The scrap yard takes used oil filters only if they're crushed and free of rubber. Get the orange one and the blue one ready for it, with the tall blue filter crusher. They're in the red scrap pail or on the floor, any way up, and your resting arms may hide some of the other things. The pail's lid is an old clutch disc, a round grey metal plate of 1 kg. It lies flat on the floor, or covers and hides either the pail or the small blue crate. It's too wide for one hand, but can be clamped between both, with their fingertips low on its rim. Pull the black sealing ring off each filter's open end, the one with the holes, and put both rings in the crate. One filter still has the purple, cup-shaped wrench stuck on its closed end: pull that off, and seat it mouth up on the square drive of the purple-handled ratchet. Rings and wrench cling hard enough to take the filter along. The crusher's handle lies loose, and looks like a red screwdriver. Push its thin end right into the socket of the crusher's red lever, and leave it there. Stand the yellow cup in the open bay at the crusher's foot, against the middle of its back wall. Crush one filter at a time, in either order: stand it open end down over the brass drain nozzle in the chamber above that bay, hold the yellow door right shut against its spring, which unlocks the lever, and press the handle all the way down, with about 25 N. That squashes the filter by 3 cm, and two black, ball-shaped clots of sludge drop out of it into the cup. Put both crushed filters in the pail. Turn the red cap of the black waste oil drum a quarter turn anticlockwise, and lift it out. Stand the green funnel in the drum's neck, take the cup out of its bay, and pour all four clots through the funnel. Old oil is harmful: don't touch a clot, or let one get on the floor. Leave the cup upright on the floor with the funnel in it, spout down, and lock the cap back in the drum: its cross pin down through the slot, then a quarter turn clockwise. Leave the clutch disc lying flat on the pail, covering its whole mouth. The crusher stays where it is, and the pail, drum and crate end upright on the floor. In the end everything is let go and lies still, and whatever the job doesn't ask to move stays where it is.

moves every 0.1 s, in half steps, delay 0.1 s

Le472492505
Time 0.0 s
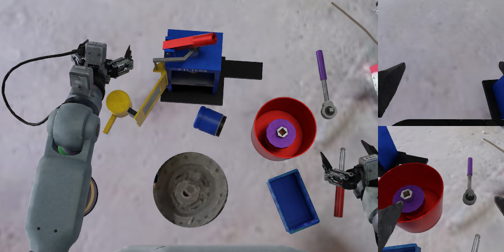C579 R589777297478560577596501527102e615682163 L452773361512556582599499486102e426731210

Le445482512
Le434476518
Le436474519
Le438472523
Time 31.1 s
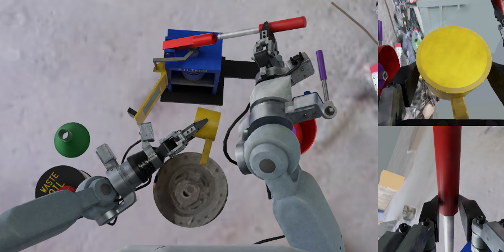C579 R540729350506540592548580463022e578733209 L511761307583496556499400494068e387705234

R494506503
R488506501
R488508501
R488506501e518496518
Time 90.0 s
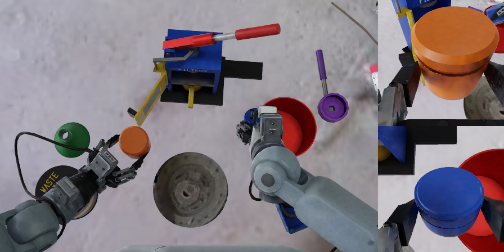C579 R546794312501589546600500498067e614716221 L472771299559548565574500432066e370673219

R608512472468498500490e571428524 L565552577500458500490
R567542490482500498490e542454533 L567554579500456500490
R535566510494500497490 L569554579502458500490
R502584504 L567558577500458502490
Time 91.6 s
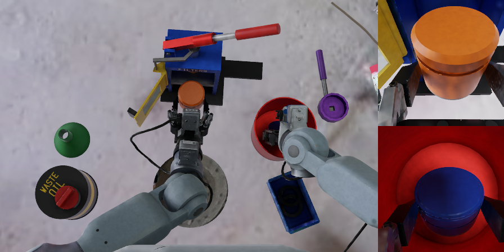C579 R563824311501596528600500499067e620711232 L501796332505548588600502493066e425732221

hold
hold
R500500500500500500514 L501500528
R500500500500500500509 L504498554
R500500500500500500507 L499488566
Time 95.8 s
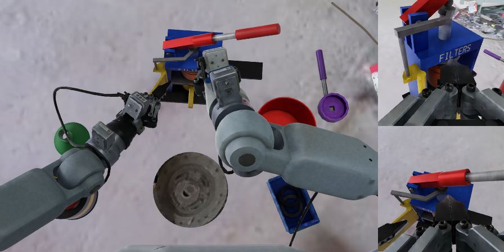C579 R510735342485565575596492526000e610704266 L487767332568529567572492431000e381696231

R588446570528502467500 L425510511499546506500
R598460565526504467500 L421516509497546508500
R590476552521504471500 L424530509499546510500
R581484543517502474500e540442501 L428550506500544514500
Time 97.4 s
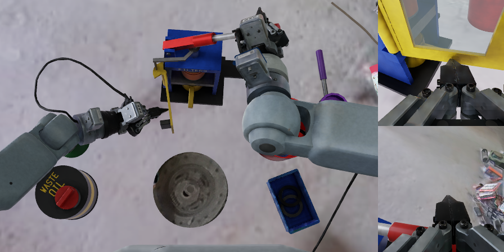C579 R537723359504546589588456518000e621681273 L491803325582546533537501407000e393708244

L584490535500478496500
L574490546500478496500
Re499478512 L553490558500478496500
Re500476514 L539490558500480496500
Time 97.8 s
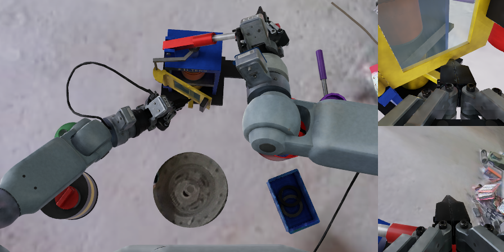C579 R537724359504546589588457518000e621679274 L505803334576546546552500415000e399713244

R500496502 L520492550502488498500
L511492541502494500500
L501496526
L500494514
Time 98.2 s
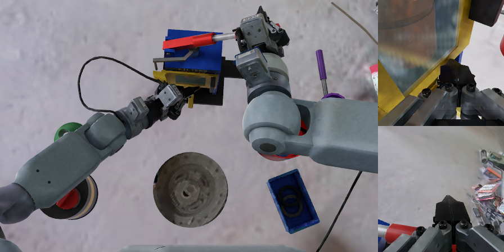C579 R537723359505546589588456518000e621677275 L508803340574545550556500417000e403716246

L497494512
L497494512
L499494512
L499494512
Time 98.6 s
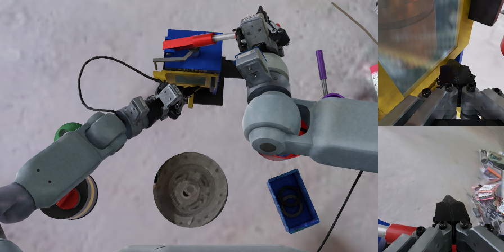C579 R537723359505546589588456518000e623677273 L508803340574545550556500417000e403716246

L497494512
L497494512
R512522499501500506500 L497494512
R526546497501500512500 L497494512
R544576495499502524500 L499494512
R548586495500502536500 L497494512
R549600492498502536500 L497494512
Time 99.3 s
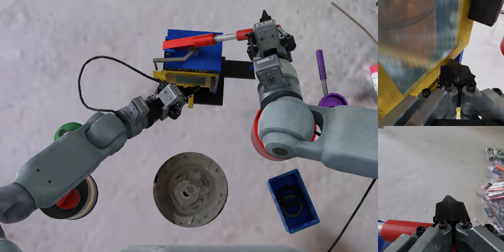C579 R541732360495542591595474518000e628678266 L508803340574545550556500417000e403716246

R547608489498502536500 L499494512
R537610490498502536500e516534442 L497494512
R539628486494502535500e506542449 L497494512
R543652475487504530500 L499494512
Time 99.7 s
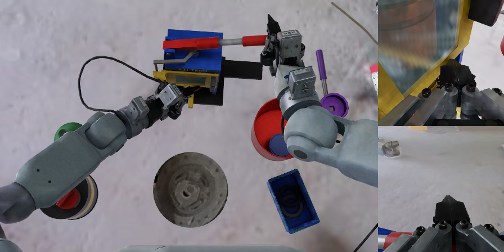C579 R544741362481532593598501519000e632681256 L508803340574545550556500417000e403716246

R535656472485502528500 L497494512
R523640473487502524500 L497494512
R517628474488502519500 L497494512
R511610473487500513500e481550474 L497494512
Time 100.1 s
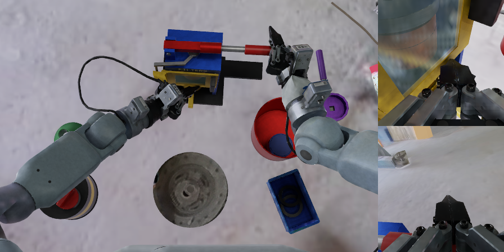C579 R547758363474526593595525519000e630688252 L508803340574545550556500417000e403716246

R507600473487500510500e482548470 L499494512
R507588473489500507500 L499494512
R505582473489500505500 L497494512
R505570473488500501500 L497494512
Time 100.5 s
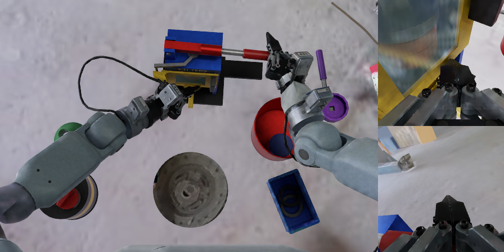C579 R546767363470523593591536520000e627696249 L508803340574545550556500417000e403716246

R507562473488500497500e494518483 L497494512
R507560471485500496500e496514484 L497494512
R507560471485500496500 L499494512
R505560471485500494500 L497494512
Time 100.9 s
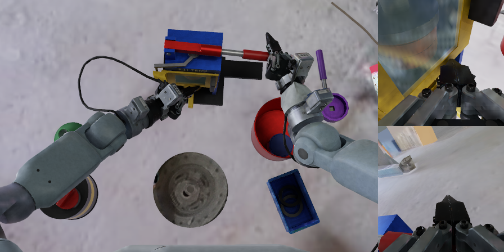C579 R547767363470522593591537520000e626697248 L508803340574545550556500417000e403716246

R505560471485500494500 L497494512
R505560471487500495500 L499494512
R505558471487500495500 L497494512
R500500500500500500500 L497494512
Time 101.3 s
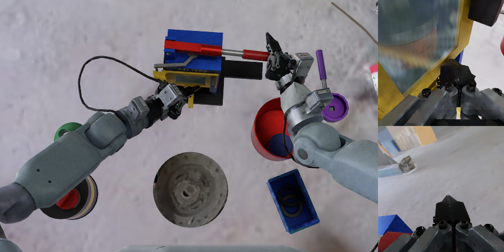C579 R547767363471522593591537520000e626697248 L508803340574545550556500417000e403716246

L499494512
R501508494 L497494512
R501508494 L497494512
R501508494 L497494512
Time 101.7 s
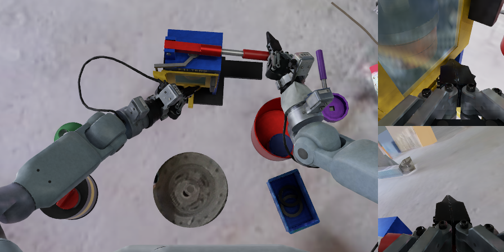C579 R547766363471521593591537520000e626697248 L508803340574545550556500417000e403716246

R499508494 L497494512
R499508494 L499494512
R499508494 L499494512
R503504490495500493500 L497494512
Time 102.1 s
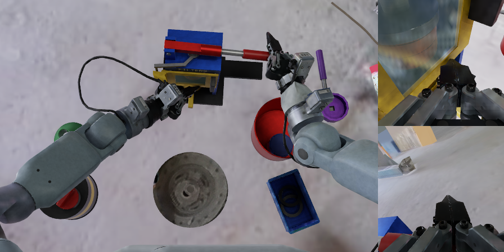C579 R547766363471521593591537520000e627697248 L508803340574545550556500417000e403716246

R504500485492500485500 L497494512
R508480481490500469500 L497494512
R509466475487498455500e527462491 L497494512
R494424481488498451500e522464498 L497494512
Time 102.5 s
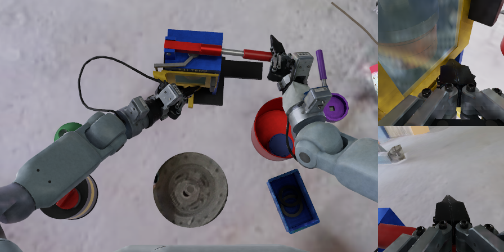C579 R550764359478535591597516517000e630692248 L508803340574545550556500417000e403716246

R483392490492500449500 L497494512
R464372498498496450500 L497494512
R452372501498496450500 L497494512
R440376503499496454500 L497494512
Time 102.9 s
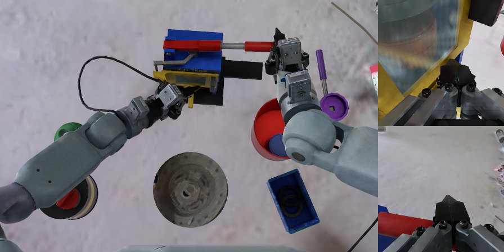C579 R548743358496546589596476516000e630687254 L508803340574545550556500417000e403716246

R430376506501496458500e439524581 L499494512
R439416463500488482500e476508533 L496494504
R447454419497480506500 L495494494502500500500
R458520412494488515540 L489496471500508498500
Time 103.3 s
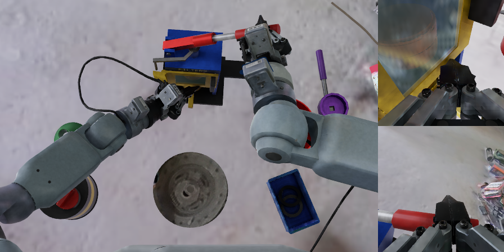C579 R536726351497548588589462524000e624691262 L507802340574545550556500417000e402715246

R447560423496494521540 L482500450500514500500
R447600442494504519540 L467504441500518500500
R449618461496512517540 L463504436498522500500
R451626475498516516537 L448506446498524502500
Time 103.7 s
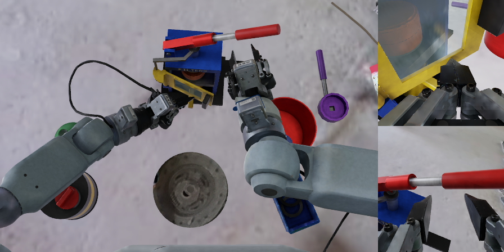C579 R527738341492547588594474523046e621697258 L503801330579544542547500412000e397712244

R455632479498516514524e427598464 L440504452500524500500
R454632481497518512510e420598451 L429504474500524502500
R458636481495520513500 L422508483498522502500
R458630483497518512500 L420504505500522502500
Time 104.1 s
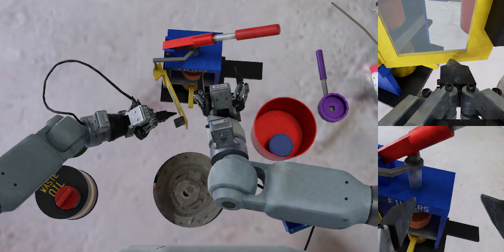C579 R514766337497547588599487510076e604717251 L489801321586544525528500404000e392706245

R460630484497518512500e411570444 L419508513500522502500
R460622482497516512500e410564436 L414502526499514506540
R468618482497518510500 L410502524495506509540
R479588488499514506500 L418494505493496513531
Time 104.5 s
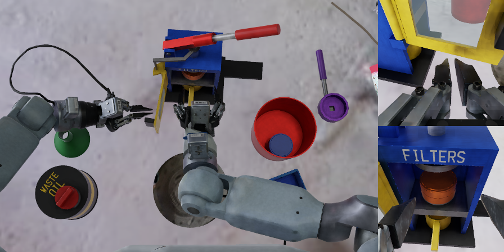C579 R505789334503547588600498498077e588728243 L472801323588546513515499401028e389702248

R483564492498508504500 L428492488492490517512
R494542497500506504500 L448484454488486519500
R496530498e473512479 L464480434484482522500
R498516498e484508482 L465476407481480526500
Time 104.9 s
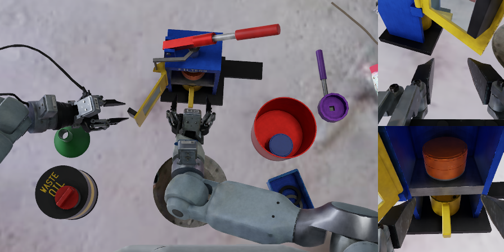C579 R502798333505547588600501494077e579732241 L456799319576562520529494404039e379689241

R502508498 L463470402481478528500
L458466392479476531500
L455466388478474533500
L457464386478474533500
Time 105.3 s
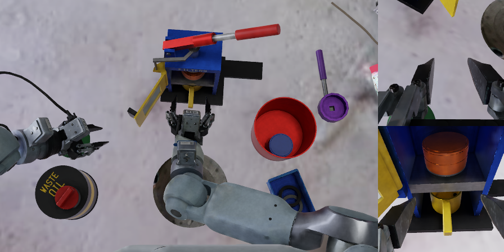C579 R502799332505547588600500494077e578732239 L443794300553581523551492414039e369669230

L457464388478474533500
L453466389476474535500
L451466389476472535500
L459468402479476529500
